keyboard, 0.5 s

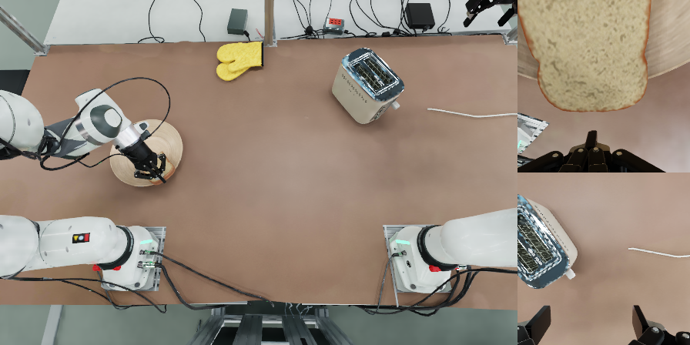R 606 511 597, 3 100 -6, 100 -3 -5, 88. L -379 836 256, 37 79 -49, 79 1 62, 0. Camera 935, -3 95 32, 100 3 0

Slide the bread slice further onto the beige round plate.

L> a25 f14 w33
